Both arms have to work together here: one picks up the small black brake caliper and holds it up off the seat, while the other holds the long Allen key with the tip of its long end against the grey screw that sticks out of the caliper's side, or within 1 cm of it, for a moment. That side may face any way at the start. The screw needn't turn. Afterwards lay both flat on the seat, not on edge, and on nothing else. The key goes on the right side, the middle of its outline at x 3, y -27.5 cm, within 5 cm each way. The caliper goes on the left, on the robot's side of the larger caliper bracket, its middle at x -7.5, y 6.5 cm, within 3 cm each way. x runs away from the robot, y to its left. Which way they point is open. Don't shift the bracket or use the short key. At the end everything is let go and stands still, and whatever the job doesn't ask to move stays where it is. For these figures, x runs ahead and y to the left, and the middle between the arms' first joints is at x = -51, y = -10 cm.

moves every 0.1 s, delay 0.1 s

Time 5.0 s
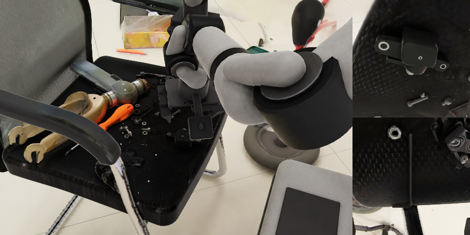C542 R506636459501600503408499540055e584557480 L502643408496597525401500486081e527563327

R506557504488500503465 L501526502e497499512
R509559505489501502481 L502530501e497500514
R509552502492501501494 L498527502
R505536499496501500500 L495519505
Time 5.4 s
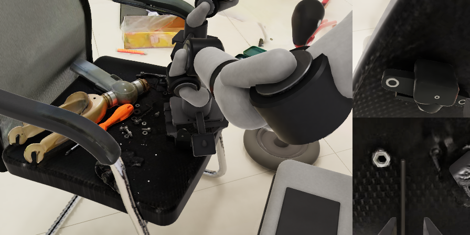C542 R507656461496599490408501539018e587568481 L504655408498597525401502486081e527564330

R503527499 L498519503
R498514495 L500515501e498495511
R498508497 L499509500e497490511
R500504500 L496500502
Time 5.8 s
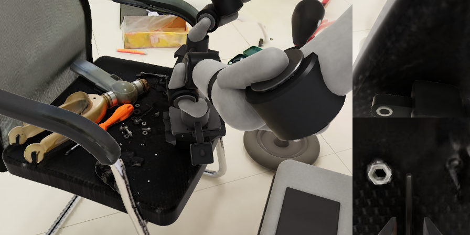C542 R507663460497599489408502539018e588573480 L506662407500597524401503487081e527565333

R500503501 L492495505
R501503500 L496498502
R501502500 L497499501
R501502500 L497499501
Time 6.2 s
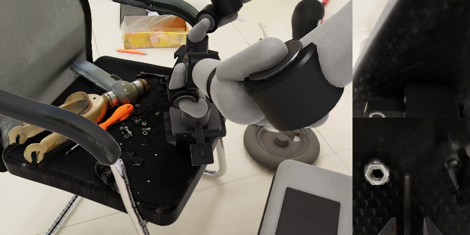C542 R507663461497599489408502540018e588573480 L504661408498597525401501487081e526564334

R500502500 L497499501
R501502500 L498499500
hold
hold
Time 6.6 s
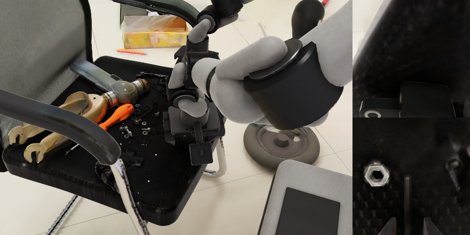C542 R507663460497599489408501540018e588573480 L504661408497597525401501486081e526564335

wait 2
R500502500
R501504500
R501504500
R501503500 Le498486509
R500502500500500501482 L500500500499500500465e498486509
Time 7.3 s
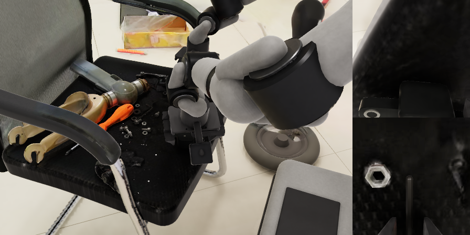C542 R508664461497599489408501540018e588574480 L504661408498597526401501486081e526563335

R500502500500500501482 L497499501499501501465
R502502499499500499493 L499499503500501501478
R502502499 L504502500500501499484
R503503500 L504502500500500499484
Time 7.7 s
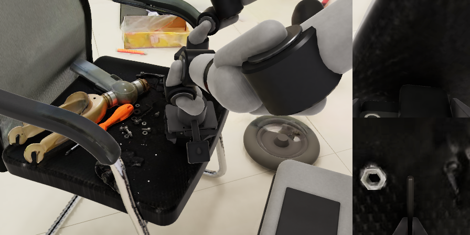C542 R507664461495599489408500540003e588574480 L502660408496597524401500486062e526560337

R503503500 L501501500500500500484
R502497498 L500492501
R501492496 L498484500
R497480487 L498474501504498501490
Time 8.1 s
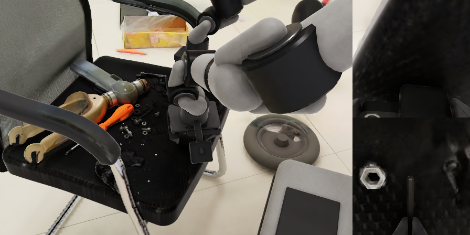C542 R507664461496599489409501540003e588573480 L504658410497597525401501487062e526558336

R496470478 L497469500507496502490e503470486
R495461470500502501497 L495474502516493504490e507475476
R499460466500505501497 L493479507522491506490
R505464460500508501497 L498489505524490505490
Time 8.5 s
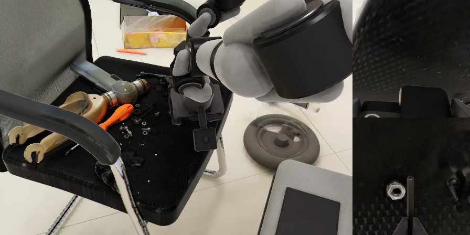C542 R508652451497599489410502544003e586571480 L503646414490588546402499481062e528552329

R507466459500510501497 L501495504523490504490
R502473461500508501497 L502497504518492504490
R498480465500505501497 L503498503512494503490
R494487476 L503500502505497502490e501498499
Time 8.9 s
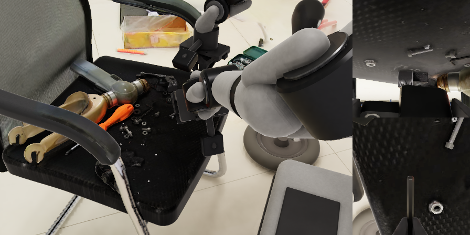C542 R510643437496599490417502555003e583570478 L504643418480572566404501471062e531554321

R493492484 L502501500e499493504
R495495493
R497496498 L494495503
R498497501 L496497502
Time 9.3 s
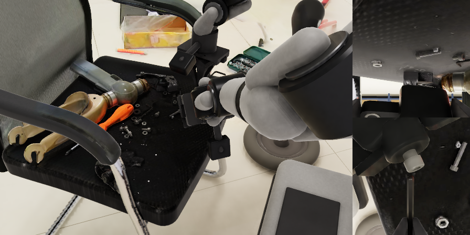C542 R509642433495599489416502555003e581571476 L507645417480572566404501471062e531553321

R498496500 L497499501
R498496500 L497498501
R498496499 L498499501
R499497499 L498499501
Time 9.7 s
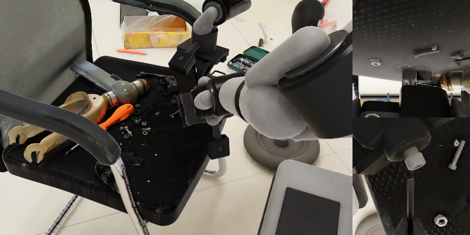C542 R509642433495599489417501555003e580571476 L506644418480572566405501470062e531553321

hold
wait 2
R499499499
R498499499
R496497497
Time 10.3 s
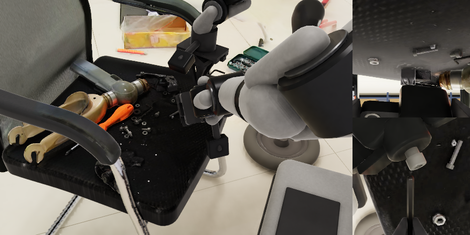C542 R508641433494599489417501555003e580571475 L506644418480572566405500470062e531553321

R496497498
R497498498
R498499498
hold
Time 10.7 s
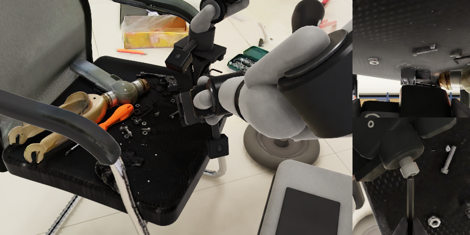C542 R507640432494599490417500555003e579570475 L506644418479572566405500470062e531553321

hold
hold
hold
hold
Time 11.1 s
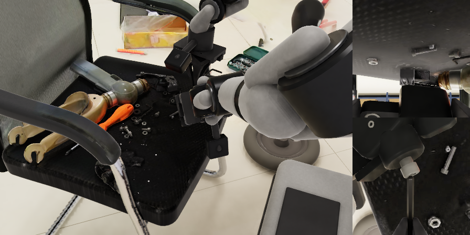C542 R507640432494599490417501555004e579570475 L505644418479572566405500470062e531553321

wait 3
R503500505 L500500498
R507500510 L499500496
R503503523501508501497 L493500488497498499490
R497506532501516502497 L488502479493497498490
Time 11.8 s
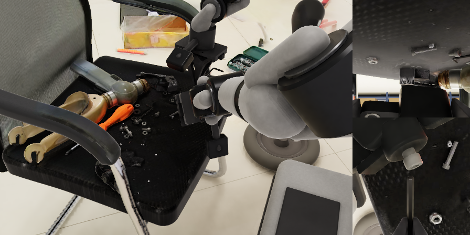C542 R508640435494599490418501557004e580572475 L505644417479572566405501469062e531552321

R487510538502525503497 L483503468487496496490
R484514538503528502497 L480503464484495495490e500482502
R481516536503530501497 L477501463483493494490
R479514532503529502497 L478501462482493493490
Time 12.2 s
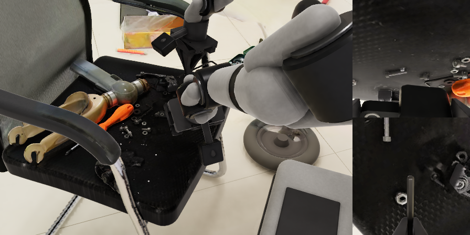C542 R500643451488599497446496584004e579579473 L497645404479585548408499461062e531548322

R478513534504529502497 L484505465483495491490
R480513534504529501497 L484504470484495492490
R480513532503528500497 L487511476488496494490
R481516529502526500497 L492516482491497495490
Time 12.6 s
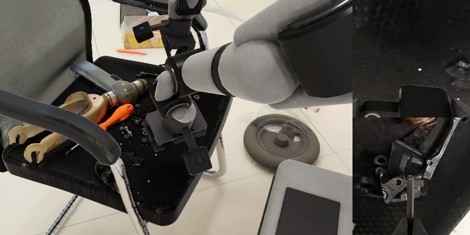C542 R490646467486599508485490598004e572583464 L490648391485595527411499454062e530546325

R487526526503518499497 L498523489494499496490
R491533525502511500497 L503527494497500497490
R496531520502505500497 L506526498e497522502
R497523518e484478491 L503522499e498520500
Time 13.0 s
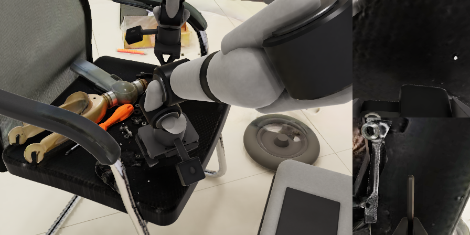C542 R488660477490599513505487599004e564582456 L488656389487597523412499453062e528550328

R496513509e487481493 L503515497
R496505505 L504511495
R495501501 L502505498
R497499501 L501502498
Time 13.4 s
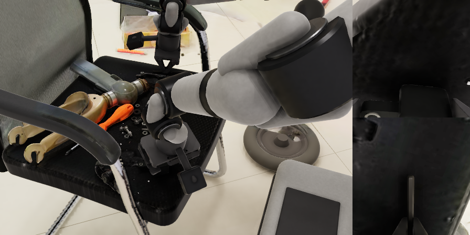C542 R487663479489598513504487599003e560577453 L489661388488597522412500452062e528554328

R500500503 L501501499
R500500504 L501501499
R501501503 L501502499
R500500504 L501501499
R500500503 L501501499
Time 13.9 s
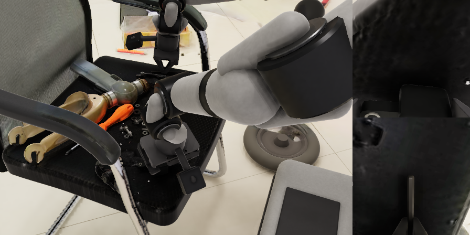C542 R486663479489598513504487599003e560576453 L489660389488597522412500453062e528554328

hold
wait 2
R500500501500500500514 L500500499499500500516
R500500501500500500514 L500500499500500500515
R500499501500500500512 L500500499500500500513
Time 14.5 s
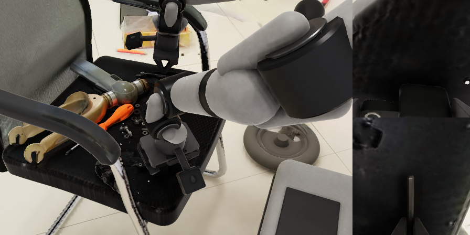C542 R486663479488598514504487599015e560576453 L489660388488597522412500453074e528554328

hold
R499491497 L500491499
R498482494 L500483499
R496469491 L500469498
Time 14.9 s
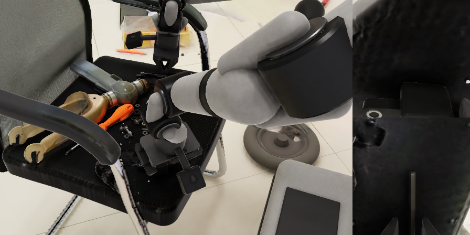C542 R485660478488598513504488599016e560576454 L489658389488597522411500454075e528552328

R497463488 L498461496
R498472490e502495506 L497468496
R500483493e500494503 L498480496
R504495501 L501492496
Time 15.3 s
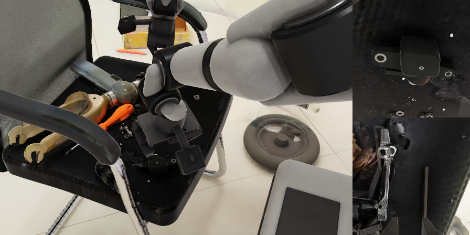C542 R483648473487598513504488599016e562576457 L488645389487597523411499454075e529545326

R503499503 L501498496
L501501496
L501501496
R502500499 L501501496
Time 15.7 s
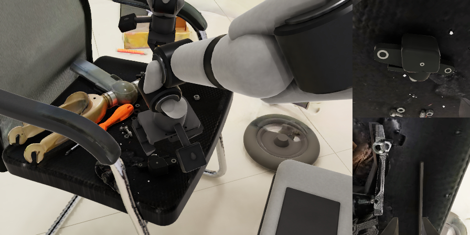C542 R484647474488598513504487599016e562575457 L489645389488597523411499454075e530544325

R502501499 L500500496
R502501499 L500500498
R502501499
hold
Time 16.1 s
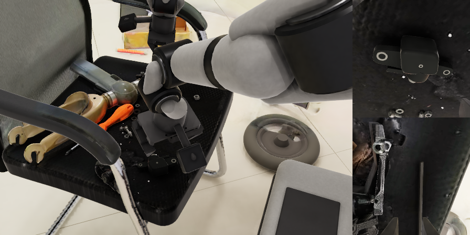C542 R484647474488598513504487599016e562575457 L489645389488597522412500453075e530544325

hold
hold
hold
hold
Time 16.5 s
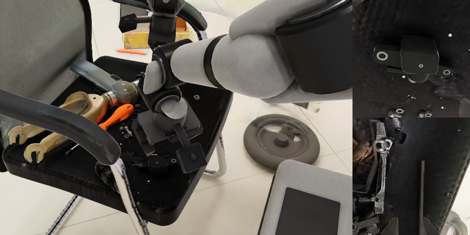C542 R484647474488598513504487599016e562575457 L489645389488597522412500453075e530544325

hold
hold
hold
hold
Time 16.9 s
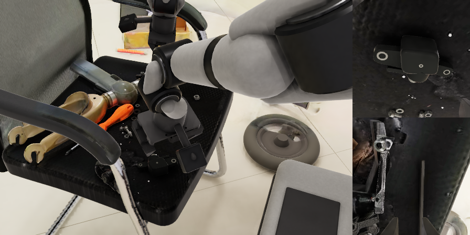C542 R484647474488598513504487599016e562575457 L489645389488597522412500453075e530544325

hold
hold
hold
hold
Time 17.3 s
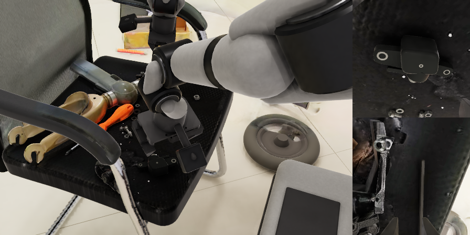C542 R484647474488598513504487599016e562575457 L489645389488597522412500453075e530544325

hold
hold
hold
hold
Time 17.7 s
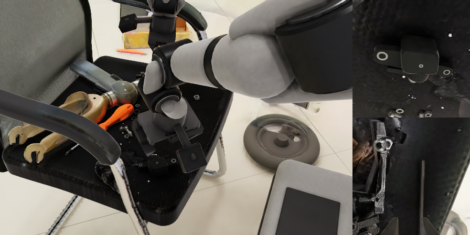C542 R484647474488598513504487599016e562575457 L489645389488597522412500453075e530544325

done
